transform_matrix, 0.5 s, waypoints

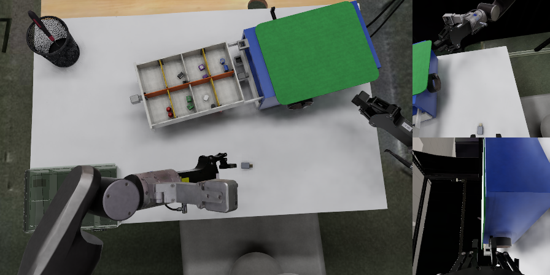R 388 -188 100, 68 73 -1, 0 -1 -100, 19. L 248 99 117, 12 -75 -65, -98 0 -17, 31. Camera 204 146 816, 17 -1 -98, -6 -100 0
right matrix: 0.734 0.002 0.679 0.388 -0.679 -0.009 0.734 -0.188 0.008 -1.000 -0.006 0.100; gripper: 0.019
left matrix: -0.127 -0.985 0.117 0.248 -0.661 -0.004 -0.751 0.099 0.740 -0.173 -0.650 0.117; gripper: 0.031

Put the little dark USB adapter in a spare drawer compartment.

right matrix: 0.734 0.002 0.679 0.388 -0.679 -0.010 0.734 -0.188 0.008 -1.000 -0.006 0.100; gripper: 0.020
left matrix: -0.052 -0.997 -0.063 0.275 -0.639 0.082 -0.765 0.059 0.767 0.000 -0.641 0.089; gripper: 0.030
